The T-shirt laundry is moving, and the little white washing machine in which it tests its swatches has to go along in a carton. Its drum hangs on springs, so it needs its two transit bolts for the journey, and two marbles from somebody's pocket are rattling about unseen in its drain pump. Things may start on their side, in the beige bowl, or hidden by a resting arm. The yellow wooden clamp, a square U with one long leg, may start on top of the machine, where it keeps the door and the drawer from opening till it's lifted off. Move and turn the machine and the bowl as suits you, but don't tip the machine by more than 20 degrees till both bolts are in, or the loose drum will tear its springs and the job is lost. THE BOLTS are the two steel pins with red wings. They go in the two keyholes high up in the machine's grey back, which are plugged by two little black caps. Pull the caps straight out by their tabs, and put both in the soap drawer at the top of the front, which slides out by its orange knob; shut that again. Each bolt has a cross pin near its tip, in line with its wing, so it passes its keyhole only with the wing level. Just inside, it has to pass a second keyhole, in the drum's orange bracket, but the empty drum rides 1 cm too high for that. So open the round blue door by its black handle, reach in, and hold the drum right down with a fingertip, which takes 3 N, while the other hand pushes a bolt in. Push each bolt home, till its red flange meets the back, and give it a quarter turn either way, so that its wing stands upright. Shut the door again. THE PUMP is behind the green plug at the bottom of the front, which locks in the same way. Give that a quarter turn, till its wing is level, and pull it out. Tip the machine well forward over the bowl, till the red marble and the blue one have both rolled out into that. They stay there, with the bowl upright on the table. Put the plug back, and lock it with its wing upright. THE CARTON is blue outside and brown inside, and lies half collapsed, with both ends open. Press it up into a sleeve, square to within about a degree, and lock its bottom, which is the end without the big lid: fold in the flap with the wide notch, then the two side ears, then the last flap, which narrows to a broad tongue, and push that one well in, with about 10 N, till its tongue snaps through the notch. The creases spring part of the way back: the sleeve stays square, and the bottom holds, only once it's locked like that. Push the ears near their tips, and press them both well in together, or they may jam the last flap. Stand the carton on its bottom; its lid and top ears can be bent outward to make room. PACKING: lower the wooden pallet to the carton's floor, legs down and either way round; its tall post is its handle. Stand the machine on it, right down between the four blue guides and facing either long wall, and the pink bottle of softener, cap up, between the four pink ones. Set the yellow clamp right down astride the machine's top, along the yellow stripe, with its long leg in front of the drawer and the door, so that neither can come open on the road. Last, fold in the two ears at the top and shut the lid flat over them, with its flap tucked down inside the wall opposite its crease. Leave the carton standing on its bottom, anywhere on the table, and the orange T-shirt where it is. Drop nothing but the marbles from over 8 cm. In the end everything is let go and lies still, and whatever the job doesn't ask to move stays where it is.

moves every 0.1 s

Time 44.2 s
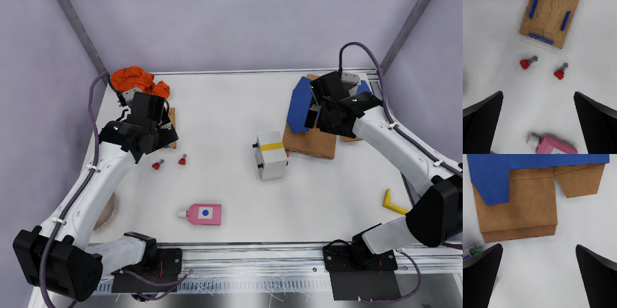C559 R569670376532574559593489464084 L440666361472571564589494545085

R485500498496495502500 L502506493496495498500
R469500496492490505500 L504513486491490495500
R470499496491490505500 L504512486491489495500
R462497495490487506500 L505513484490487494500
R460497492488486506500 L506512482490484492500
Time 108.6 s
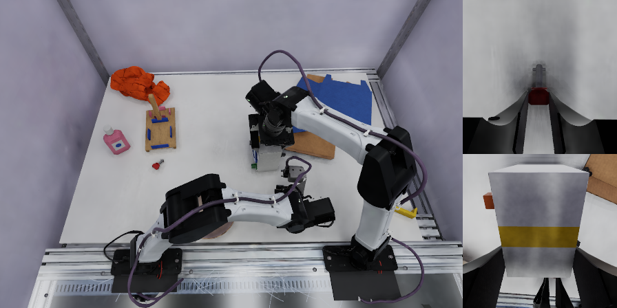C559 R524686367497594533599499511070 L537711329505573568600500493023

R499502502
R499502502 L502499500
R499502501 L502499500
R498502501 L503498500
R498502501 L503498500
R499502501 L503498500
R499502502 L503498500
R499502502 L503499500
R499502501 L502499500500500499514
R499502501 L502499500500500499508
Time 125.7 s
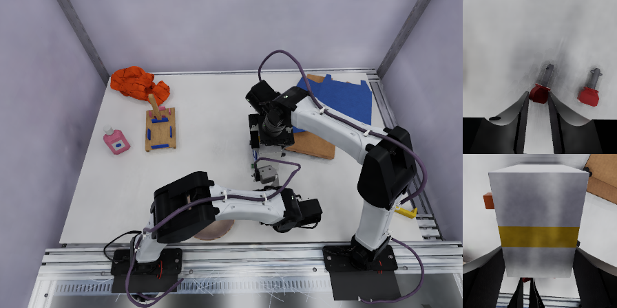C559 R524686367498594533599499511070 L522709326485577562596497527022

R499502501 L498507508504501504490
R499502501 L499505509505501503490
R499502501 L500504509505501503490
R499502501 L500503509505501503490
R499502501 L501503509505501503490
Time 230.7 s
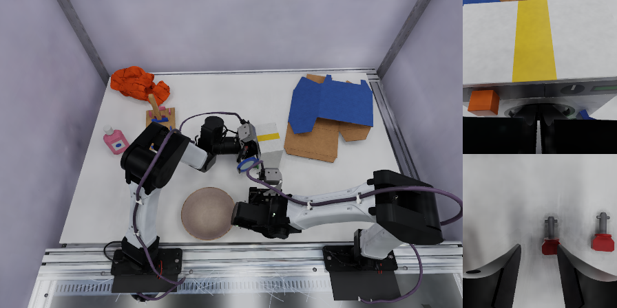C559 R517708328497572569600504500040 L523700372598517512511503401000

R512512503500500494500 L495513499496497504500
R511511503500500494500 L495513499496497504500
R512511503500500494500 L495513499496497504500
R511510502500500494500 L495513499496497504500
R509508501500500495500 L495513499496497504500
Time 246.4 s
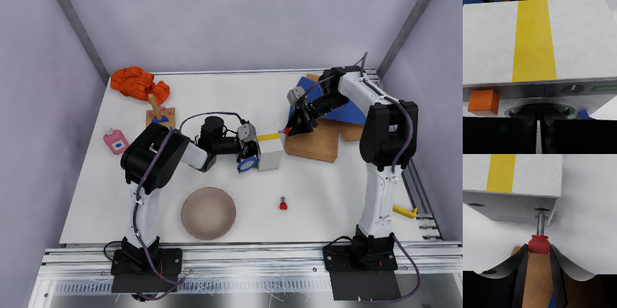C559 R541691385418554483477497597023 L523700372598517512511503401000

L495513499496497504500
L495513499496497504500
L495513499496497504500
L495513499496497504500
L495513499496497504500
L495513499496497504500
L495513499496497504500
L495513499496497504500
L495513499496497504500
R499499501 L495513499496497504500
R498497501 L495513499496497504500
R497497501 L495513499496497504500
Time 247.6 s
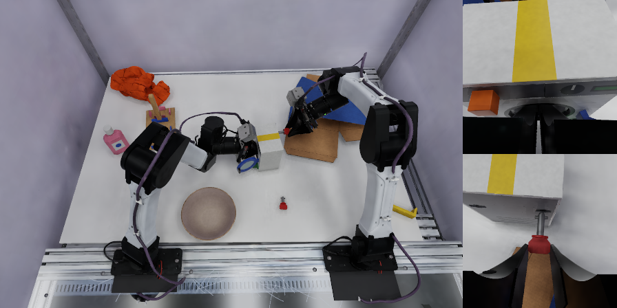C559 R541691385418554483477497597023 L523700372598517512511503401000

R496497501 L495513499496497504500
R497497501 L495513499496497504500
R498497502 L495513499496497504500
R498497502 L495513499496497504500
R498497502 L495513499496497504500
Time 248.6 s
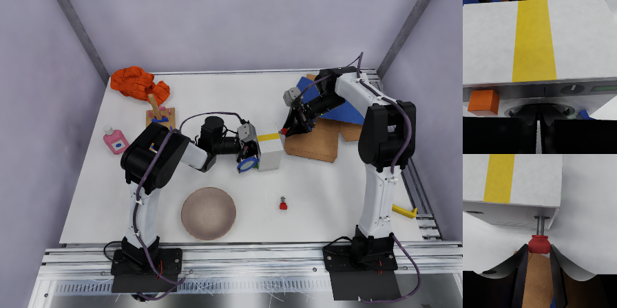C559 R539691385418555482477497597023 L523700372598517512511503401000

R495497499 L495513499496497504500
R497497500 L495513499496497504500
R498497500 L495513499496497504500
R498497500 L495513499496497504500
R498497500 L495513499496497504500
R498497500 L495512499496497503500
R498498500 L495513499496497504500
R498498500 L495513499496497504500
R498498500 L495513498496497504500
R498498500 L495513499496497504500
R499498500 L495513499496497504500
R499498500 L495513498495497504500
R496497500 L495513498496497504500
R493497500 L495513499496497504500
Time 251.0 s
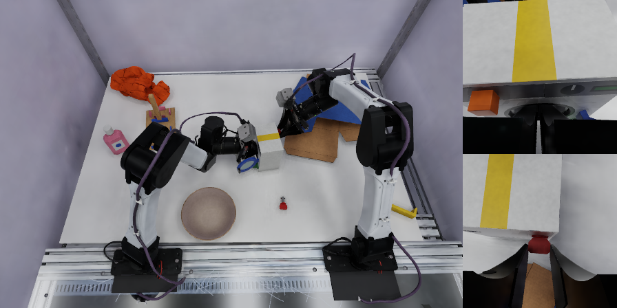C559 R534691384418555483478498598023 L523700372598517512511503401000

R495496500 L495513498496497504500
R495496499 L495513498495497504500
R495496500 L494513498495497504500
R496496500 L495513498495497504500
R496496500 L495513498496498504500
R496496500 L495513499496498504500
R496496500 L495513499496497504500
R496496500 L495513499496497504500
R496496500 L495513499496497504500
R496496500 L495512499496497503500
R496496500 L495513499496498503500
R496496500 L495513499496497504500
R497496500 L495513498496498504500
R497496500 L495513498496498504500
R497496500 L495513498496498504500
R497496500 L495513499496498504500
R497497500 L495513499496498503500
R497497500 L495512499496498503500
R496496505507499503490 L495513499496498504500
R495495511514499504490 L495513498495498504500
R495495512519499505490 L495513498495498504500
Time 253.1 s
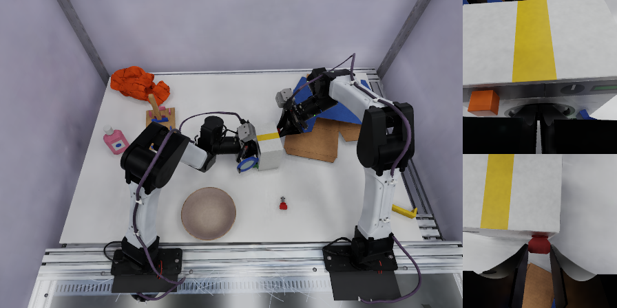C559 R533691385418556485478493597023 L522700373598517512512503401000

R495494513521500505490 L496513497496498503500
R496493512521500505490 L496513497496498503500
R496493511520500506490 L496513497496498504500
R496492512520500506490 L496513496495498504500
R496491513520499506490 L496514496495499504500
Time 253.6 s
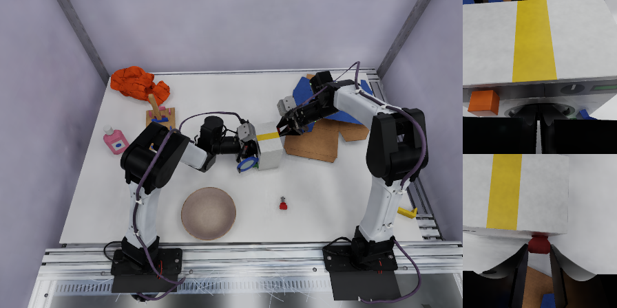C559 R533691385417556496478475594023 L522700373598517513512504401000

R495490514522499506490 L496513496496499504500
R496488515524499507490 L496513496496499503500
R496487514526499507490 L496513496496499503500
R496486514526499507490 L496513496496499503500
R497486514526499507490 L496514496495499504500
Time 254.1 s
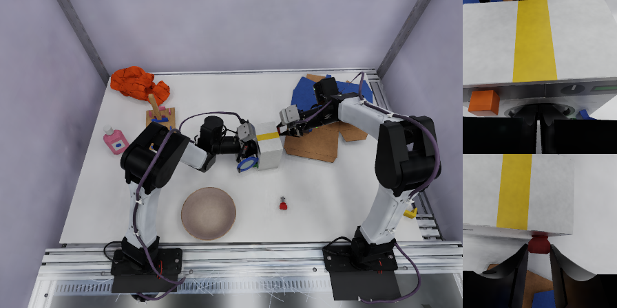C559 R533691385415553506479457588023 L522700373598517513513504401000

R497486513526499507490 L496514496495499504500
R497485513527499506490 L496514496495499504500
R497485513527499506490 L496513496495499504500
R497484513526499506490 L496513496495498504500
R497484513527498506490 L496514496495498504500
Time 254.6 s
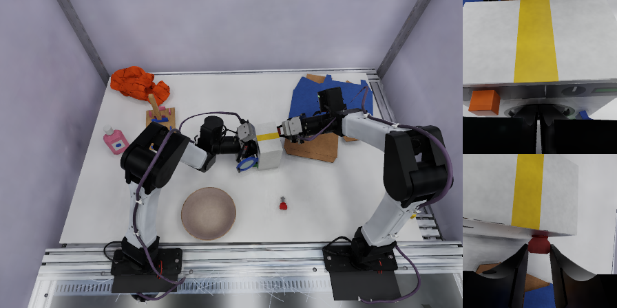C559 R533690385413547516481440578023 L522700373598517513512504401000

R497484513527498506490 L496514496495498504500
R497483512527498506490 L496514496495498504500
R498483512527498506490 L496514497495498504500
R498482511528498506490 L496514497495498504500
R498482511528498506490 L496514497495498504500
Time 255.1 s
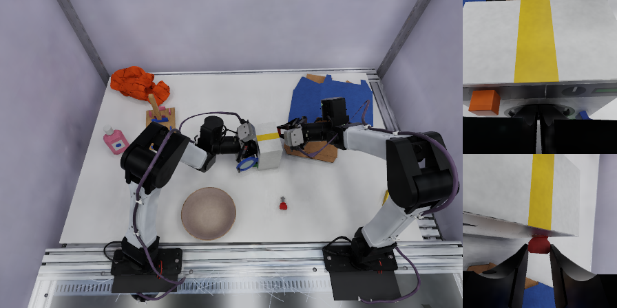C559 R533690385412541524484426565023 L522700373598517513512504401000

R498481510528498506490 L496514497495498504500
R498481510528498505490 L496514497495498504500
R499481509528498505490 L496514497495498504500
R499483507526498505490 L495510496494498505500
R500486506524498505490 L494507495493498505500
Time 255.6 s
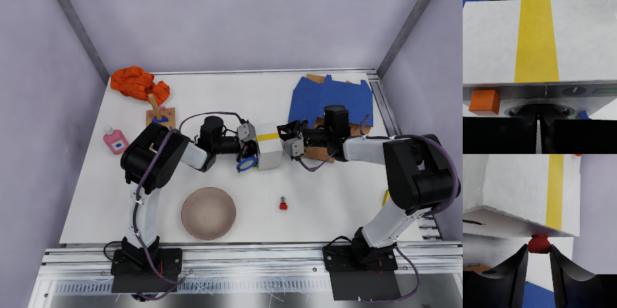C559 R533690385411533530486415552023 L522700373598517513512504401000

R500490504520498504490 L495502495494498505500
R500493503516498503490 L495500496494498504500
R500496502512498502490 L496497497495498504500
R501499502510498502490 L496496498496498503500
R501501502508498501490 L496496498497499503500
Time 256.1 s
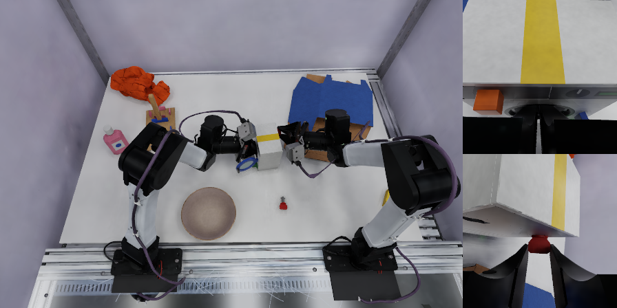C559 R533690384410530532487412546023 L522700372597519513513502401000

R501502501506498501490 L497496498498499502500
R501503501506498501532 L497496499
R501503501506498501532 L497496499
R501503502506499501530 L497496499
R511509509504504498500 L499494497
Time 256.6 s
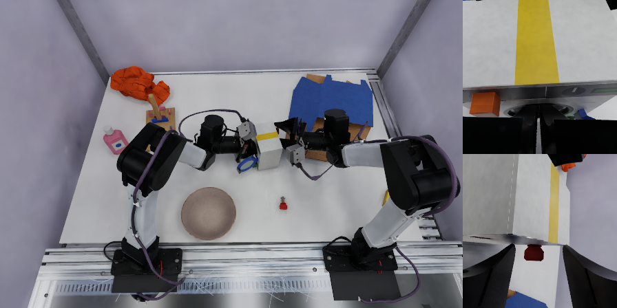C559 R530687382407526527487410542054 L521700373597521514515500401000

R512510509503505498500 L500494497
R512512509502506497500 L500495497
R513514509501506497500 L501495498
R517516511499508496500 L501495498
R518517510498508496500 L501495498
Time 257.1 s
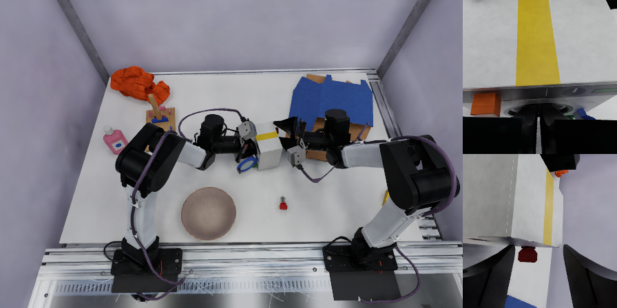C559 R530686382406523526487408536054 L521700372596523515516499401000

R516517509496507496500 L501495498
R514515508496507496500 L501495499
R511515507496506497500 L501495499
R510515506495506497500 L501496499
R510515506495506497500 L501496499
R510515506495506497500 L501496499
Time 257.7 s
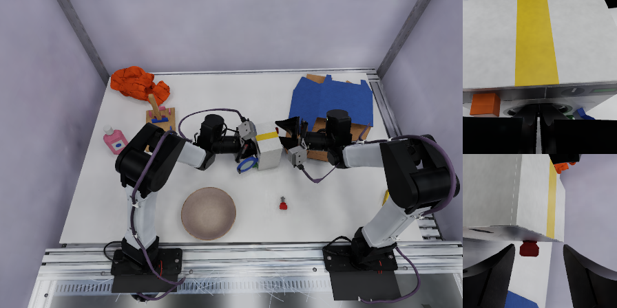C559 R531686383407523528487407536054 L521700372596522515515499401000

R510514506495506497500 L501496499
R508512504496505497500 L501496499
R505508502497504498500 L501496499
R502506500497502499500 L501497500
R501503500 L501497500
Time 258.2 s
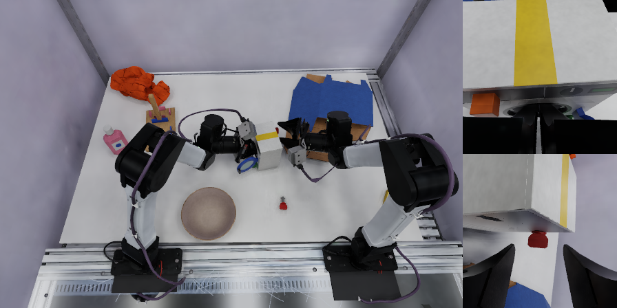C559 R534690384409527531487409539054 L521700372596522515515499401000

L501497500
L501497500
L501498500
R499498501 L501498501
R499498501 L501498501
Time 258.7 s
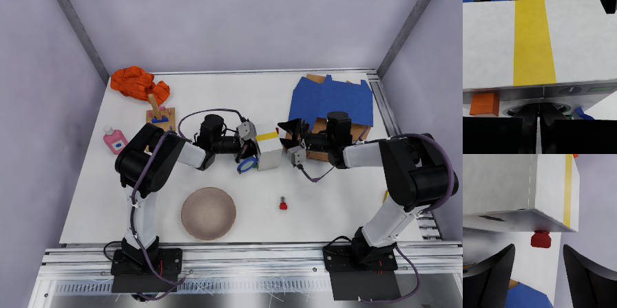C559 R534690384409527531487410540054 L521700372597522514514499401000

R499498501 L501498501
R499498501 L501498501
R499497501 L501498501
R499497501 L501498501
R502505496494499499500 L500498501
R505512491486499498500 L500498501
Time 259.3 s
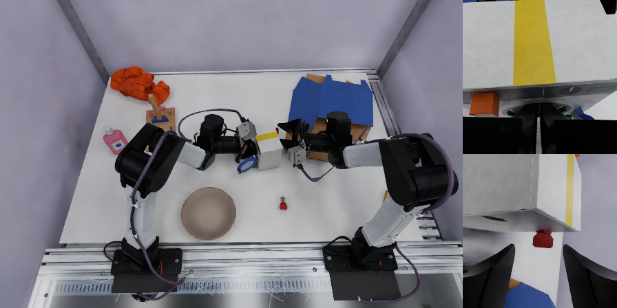C559 R534692384409529531486411544054 L521700372597522514514499401000

R505512491483499497500 L500498501
R503507491483499497500 L500498501
R500500492485498498500 L500498501
R499497492487498498500 L500498501
R499494493488498498500 L500498501
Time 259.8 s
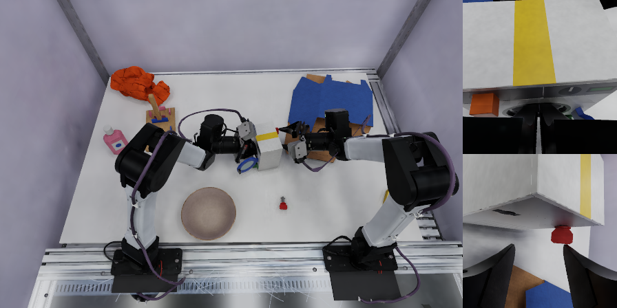C559 R536696382411538525484423561054 L521700372597522514514499401000

R499492493488498499500 L500498501
R499490493488498499500 L500499501
R499490493487498499500 L500499501
R499491492486498499500 L500499502
R499492492486498499500 L500499502
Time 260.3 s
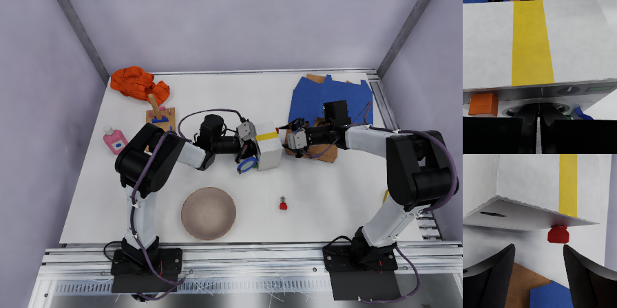C559 R536694382412544519482433572054 L521700372597522513514499401000

R499495491485498498500 L500499502
R499497490484498498500 L500499502
R499499490483498498500 L500499502
R499501489482498498500 L500499502
R499501489482498498500 L501499502
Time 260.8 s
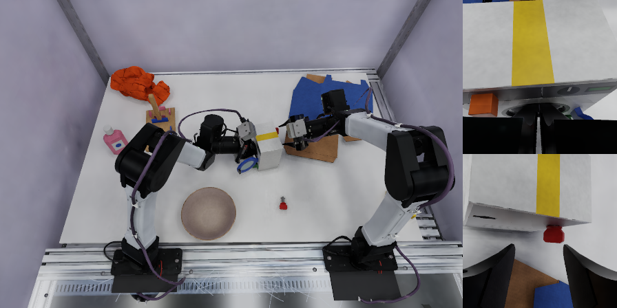C559 R536692382414549511480446582054 L521700372597522513514499401000

R499500489482499498500
R499499488481499498500
R499498488481499498500
R499498489480499498500 L500499502
R499498488480499498500
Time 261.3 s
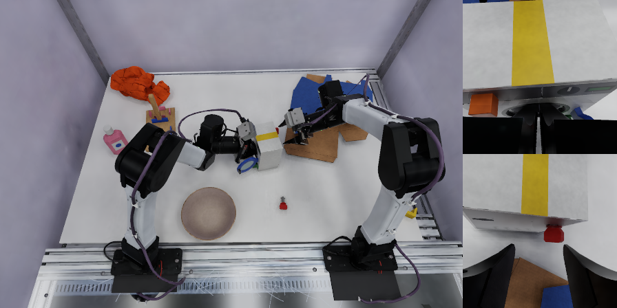C559 R536691382415553502478462590054 L521700372597522513514499401000

R499499487480499498500
R499498486480499498500
R499497486479499498500
R499496487479499498500
R499496487479499498500
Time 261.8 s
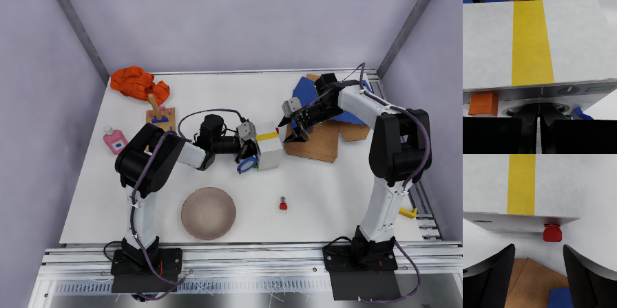C559 R536691383417555492478480595054 L521700372597522513514499401000

R499496486479499498500
R499496485479499498500
R499495485478499498500
R499494485478499498500
R499493485478499498500
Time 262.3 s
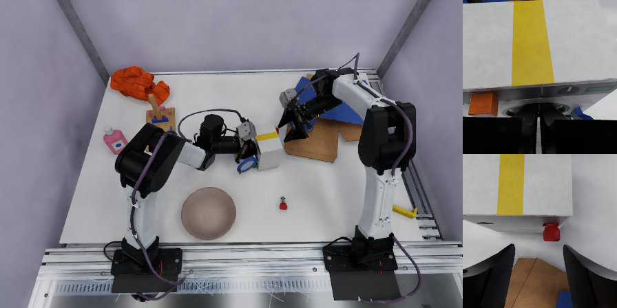C559 R536690383419555481477500597054 L521700372597522513514499401000

R498495490482499499500
R498495495485499499500
R498496495489500500500
R496496496494500501500
R496496495497499501500
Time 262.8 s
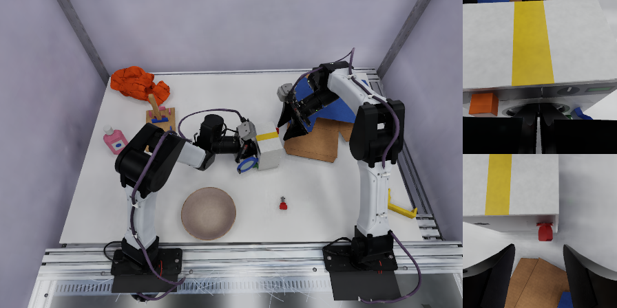C559 R536691385420555476478510597054 L521699372597521513514499401000

R494496497499499502500
R492495497
R490496496
R488496496
R487496496
